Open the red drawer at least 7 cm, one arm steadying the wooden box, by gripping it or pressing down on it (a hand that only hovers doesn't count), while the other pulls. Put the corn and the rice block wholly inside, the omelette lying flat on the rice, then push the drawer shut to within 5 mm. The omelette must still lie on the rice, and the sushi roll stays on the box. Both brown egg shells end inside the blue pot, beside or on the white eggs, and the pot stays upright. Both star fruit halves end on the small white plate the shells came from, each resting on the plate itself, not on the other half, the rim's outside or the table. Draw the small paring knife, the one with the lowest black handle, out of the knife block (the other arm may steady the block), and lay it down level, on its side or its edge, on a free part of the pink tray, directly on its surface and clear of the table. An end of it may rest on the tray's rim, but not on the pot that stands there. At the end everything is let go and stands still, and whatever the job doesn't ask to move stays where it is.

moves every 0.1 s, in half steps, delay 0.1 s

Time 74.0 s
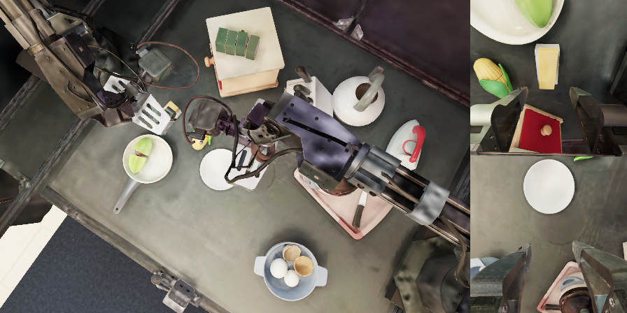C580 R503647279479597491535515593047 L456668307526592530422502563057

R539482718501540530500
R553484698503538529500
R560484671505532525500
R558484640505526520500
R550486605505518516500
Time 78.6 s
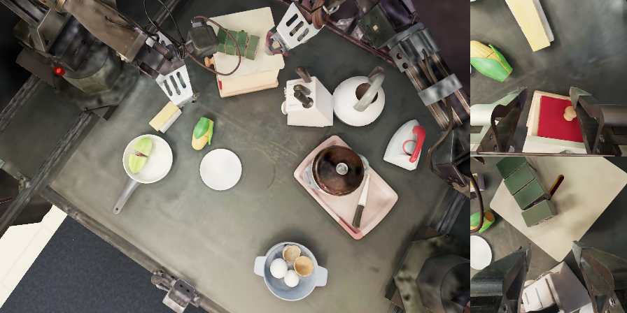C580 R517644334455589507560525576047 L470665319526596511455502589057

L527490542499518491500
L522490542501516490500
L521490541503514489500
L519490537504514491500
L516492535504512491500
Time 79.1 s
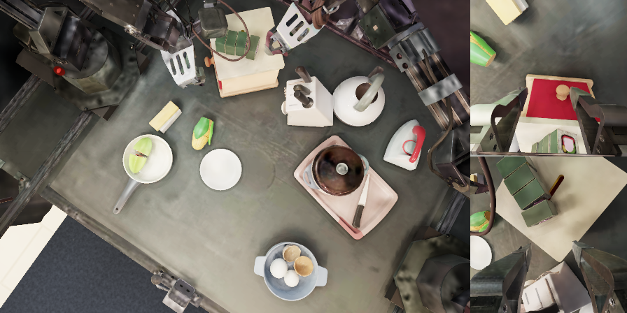C580 R517644334455589507560525576047 L477662329535593508471502596057

L514492531503510494500
L511492526503508494500
L507494519501504495500
L507496512
L503500505
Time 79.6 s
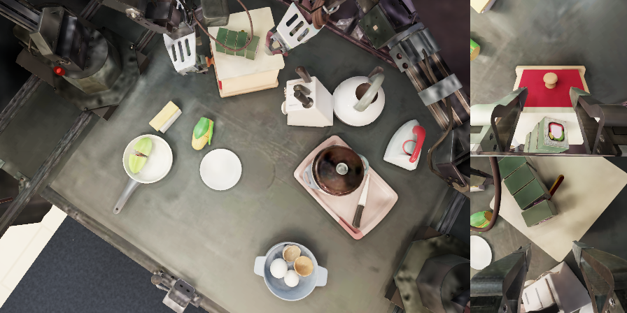C580 R517644334455589507560525576047 L479661335539592508479500598057

hold
hold
hold
hold
hold
hold
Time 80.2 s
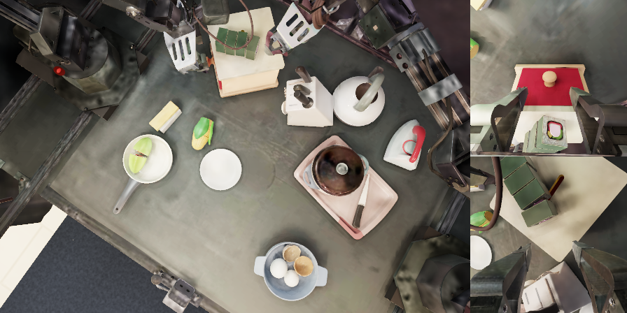C580 R517644334455589507560525576047 L480660336540591508479501598057

hold
hold
R503510498497500499486 L496510500501500502494
R504516495496498498486 L490520499500502504494
R501518495496498498492 L490518499
R503522498497500499486 L495522499500500504494
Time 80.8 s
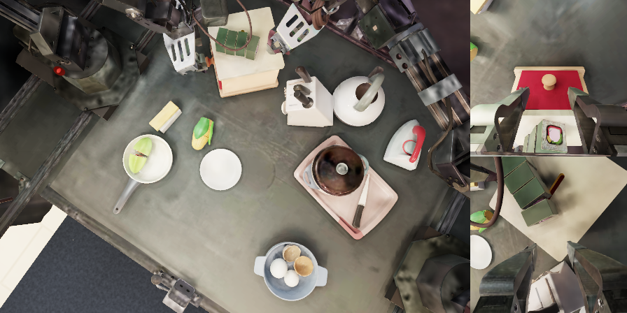C580 R517644333455589506560526575034 L479662336540591508479501598052

R503530498497500499486 L498524501500498504495
R502522499499500498492 L500520500
R502516499500500500488 L500518500
R502518499500500500488 L500520500
R502516499500500500494 L503520501
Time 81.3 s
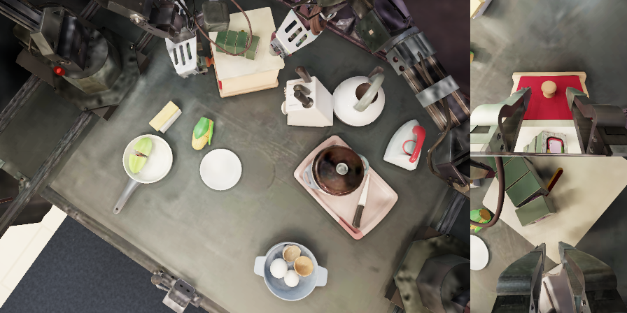C580 R517649333455589505561526575011 L479666336538592508479500598047

R502514499500500500492 L504518502
R500512500500498500493 L504516502
R500514500 L504516502
R499514498 L504514502
R500514500 L501514502
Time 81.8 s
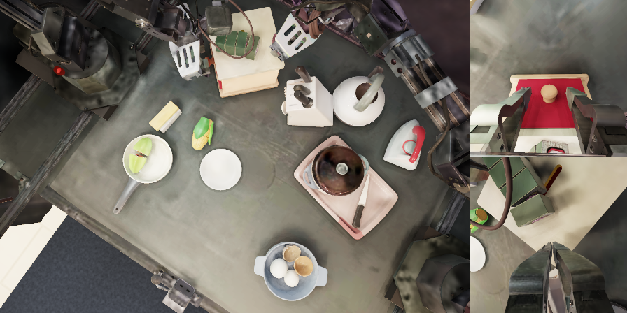C580 R517651333455589505560526575000 L480669336538592508480500598047

R500516500 L501514502
R502518499 L503514501
R502522499 L504514502
R502520499 L501514502
R502516499 L501510502
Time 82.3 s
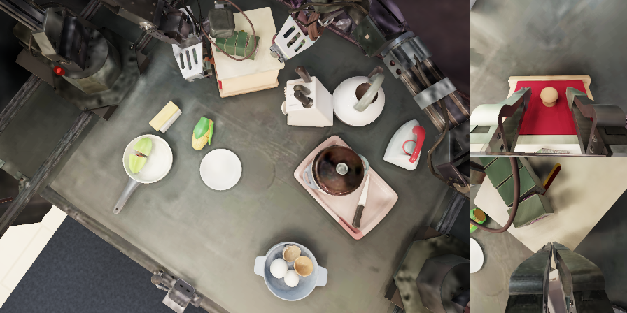C580 R517652333455589506560526576000 L481671336538592508480500598047

R501518497 L503504501
R501520497
R502520499 L504502500499498498500
R500520500 L506500499
R499520498 L504500500
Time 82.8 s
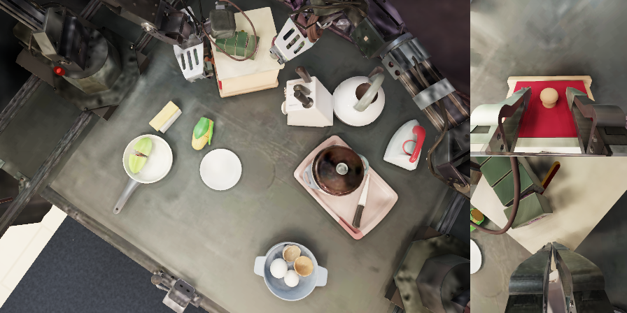C580 R517654333455589506560525576000 L482671336538592508480500598047

R500520500500500500500
R498518501
R498514501
R500512500
R500512500
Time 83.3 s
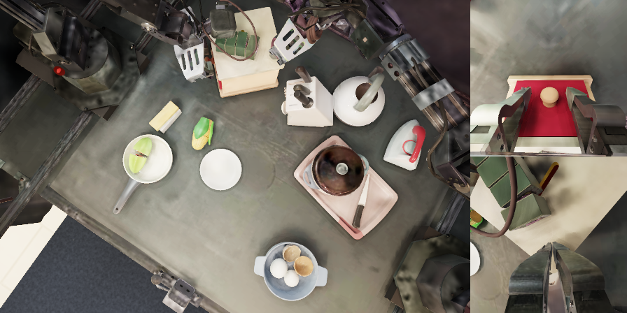C580 R517655333455589506561525576000 L482672336538592508479500598047

R500512500
R500512500
R500512500 L504498500
R500512500
R500512500
R500510500
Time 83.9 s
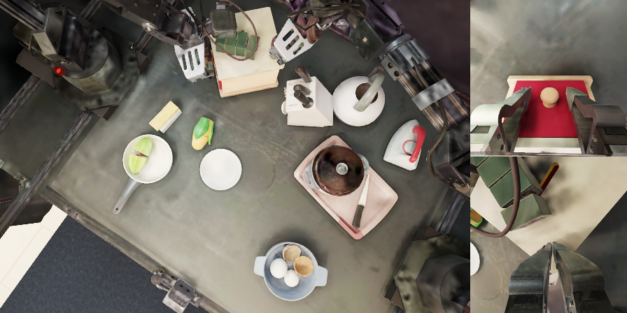C580 R517655334455589507560525576000 L482672336538592508479500598047

R500510500
R499508498
R502510499
R502508499
R502510499
R502508499
R502508499
R502508499
R502508499
R503514498 L500500500502500499492
R503518498 L500500500502500499492
R503520498 L499500498500502500489
R502518496 L499500498499502498493
R502516496 L497500499500502500474
R502518496 L500500500500500500477
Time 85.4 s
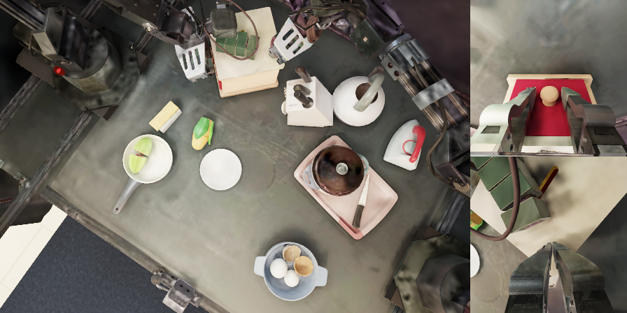C580 R517655334454588507560525576000 L482671336539592508478500598028

R504516495 L497500499500500500487
R504516495 L497500499500500500489
R504518495 L497500499500500500489
R504516495 L497500499500500500489
R504516495 L489500497
R504516495 L480500493500502500490
R504516495 L473500493
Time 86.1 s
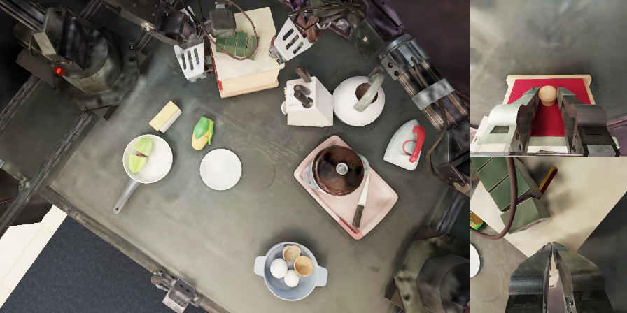C580 R517655334453588507560525576000 L481671336539592508479500598022

R504516495 L470500492
R504518495 L472498491
R504516495 L473500493
R504516495 L473500493
R504516495 L473500493
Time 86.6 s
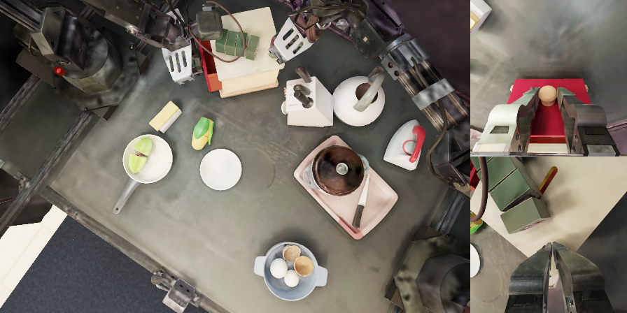C580 R517655334453588507560526576000 L475671335539592508479500598022

R504516495 L472500491
R504516495 L473498493501502497490
R504516495 L473498493
R504516495 L474498492
R504518495 L485498495
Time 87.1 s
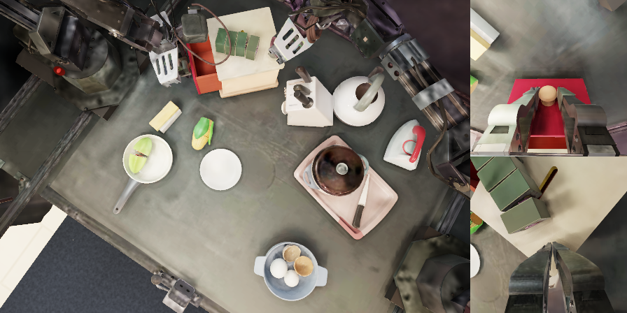C580 R517655334453588507560526576000 L468671333540591508479500598022

R504518495 L488498495
R504518495 L485500495
R504518495 L485498495
R504520495 L487498494
R504516495 L487500494
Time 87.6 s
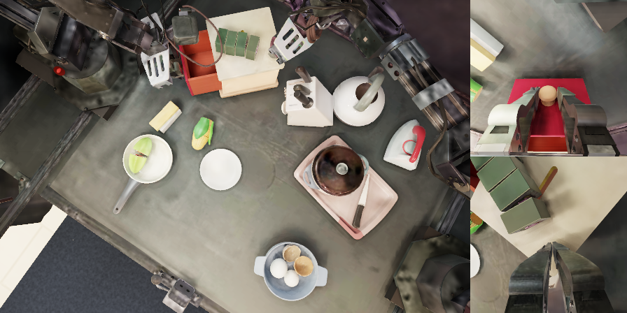C580 R517655334453588507560526576000 L465671332540591508479500598022

R504518495 L487498494
R504518495 L491498496
R504518495 L493498495
R504516495 L493498495
R504518495 L493498495
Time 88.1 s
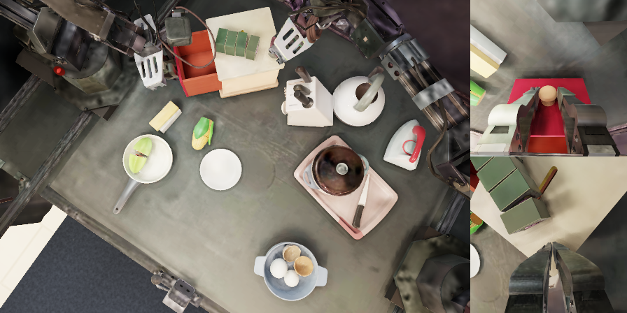C580 R517655334453588507560526576000 L462671332540591508479500598022

R504516495 L493500495500504500490
R504516495 L495500496
R504518495 L493500495
R504516495 L493500495
R504518495 L493500495
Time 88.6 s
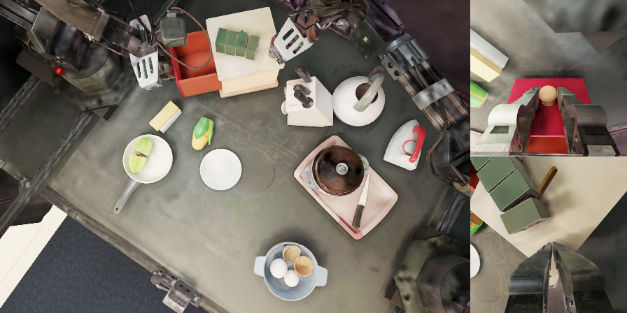C580 R517655334453588507560526576000 L459671331540591508479501598022

R504516495 L493500495
R504516495 L492500493
R504518495 L494500494
R504516495 L495500499
R504518495 L494502501501498502490
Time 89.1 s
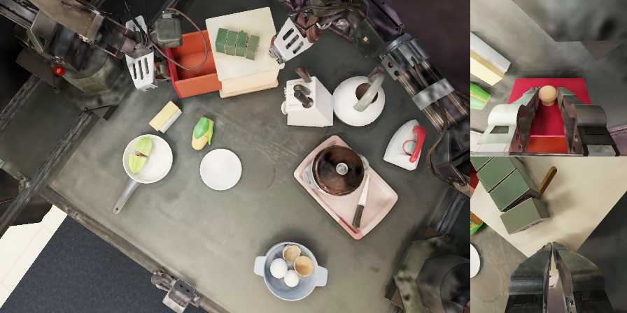C580 R517655334453588507560526576000 L458671330541591508479501598022

R504518495 L492504502
R504518495 L492506502
R506518494 L493506504
R506518494 L495506503
R506518494 L495506503501498506490
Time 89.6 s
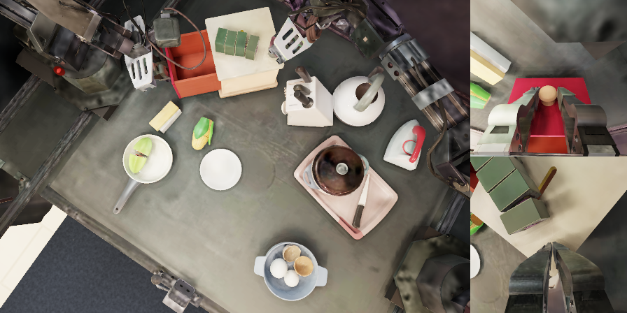C580 R516655334453588507560526576000 L457671330541591508479501598022

R506518494 L495506503501498506490
R506518494 L497504502
R506518494 L497504502
R508518493 L497504502
R508518493 L497502502
R508518493
R506516494
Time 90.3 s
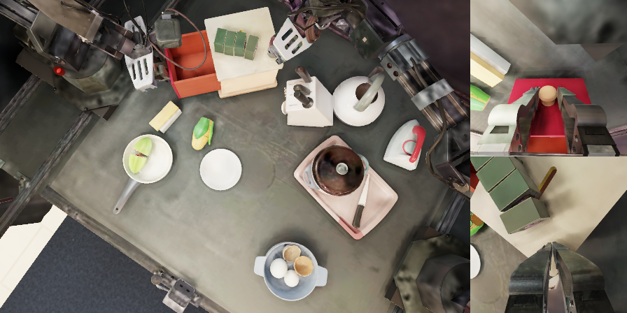C580 R516655334453588508560526576000 L457671330540591508479501598022

R509518495
R508518493
R508518493 L500500500500500500523
R508518493 L500498500500500500523
R508518493 L503498501499500498516
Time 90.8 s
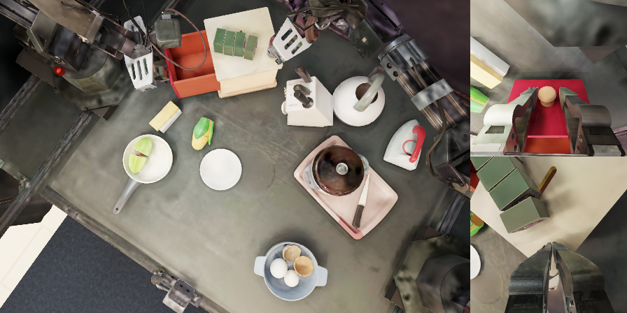C580 R516655334453588508560526576000 L456671331538592509479500598028

R509516495 L503498498
R508518493 L505496497
R508518493 L505498497
R506516494 L503498498
R505506497498500497500 L500492493500502496500
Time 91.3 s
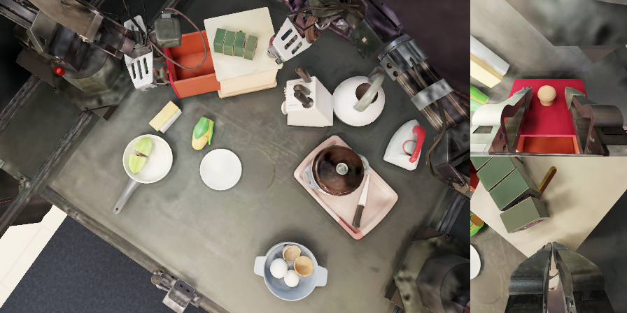C580 R516655334453588508560526576000 L456671331539592508478500598044

R501494502499500498500 L497484488499506494500
R503496501 L497488488500506496500
R501488502 L490488492500502500500
R499476503 L480488493499500503500
R499468503502500499514 L477488488499500505500
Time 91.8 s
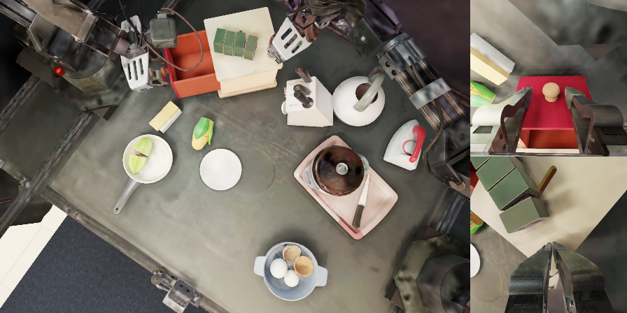C580 R516655334454589506560525576000 L456669329541591507481501598044

R498460504503500501506 L477486484499500505500
R497460502501502502512 L481486479500500507500
R498462501501502502508 L482486478501502506500
R498462501501502502520 L486486476500502504505
R498462501501502502514 L489486477500500504505
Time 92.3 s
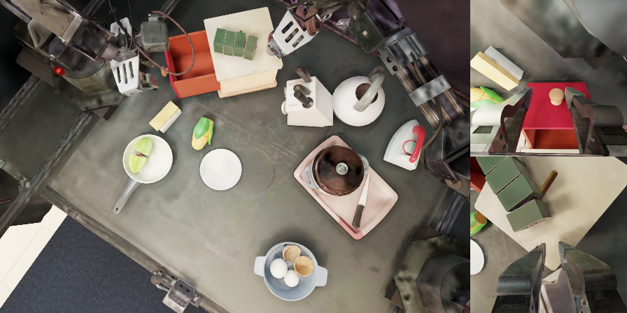C580 R516650335455589506560525576017 L451667325537593507481501598045

R498470501503502501508 L494488485
R500472500504500502515 L495490487
R501470502504500502514 L494490485
R497466499502500503507 L494490482501500502500
R499468498 L494492485502502503505
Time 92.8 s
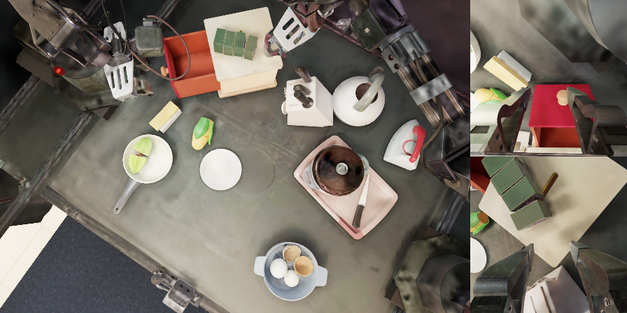C580 R516648335455589506560525576041 L448664322536593506480501598048

R499474498501502502500 L495490487502500503505
R498478497 L495492487
R501478497 L496494489
R500478500 L497494490499500503500
R500478500 L497492490
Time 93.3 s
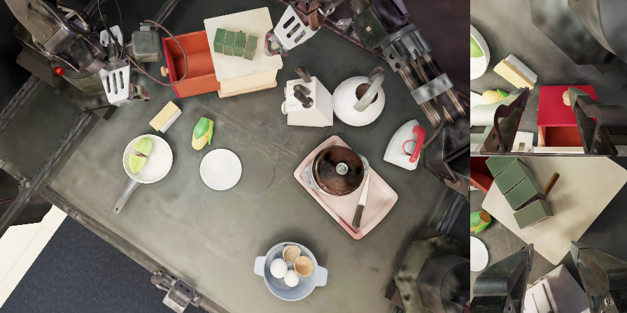C580 R516647334455589505560525576041 L447663319534594506481501598053

R500478500 L496494489
R500480500 L496494489501498502500
R500480500 L496494489
R500480500 L499494494
R500486500 L499494494501500502500
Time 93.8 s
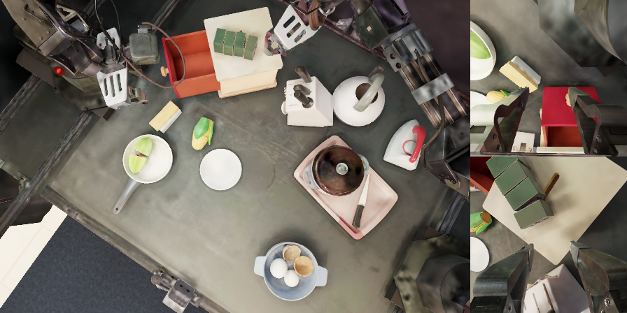C580 R516647334455589506561526575041 L446662317533594506480501598053

R500490500 L499494494
R500496500 L495494491
L496494489
L497494490502500503500
L498494492
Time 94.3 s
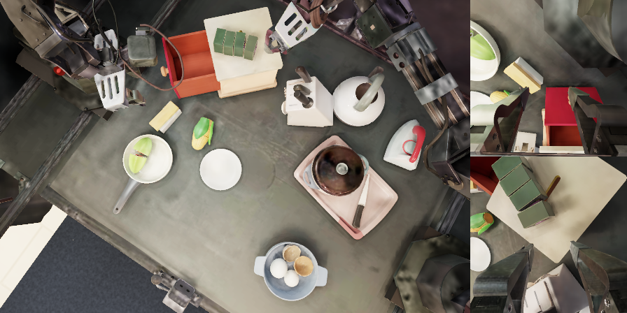C580 R516645335455589507560525576041 L445661315533594506480501598053

L496498498502496503500
L494500501502492503500
L497498502501492502500
L497498499
hold
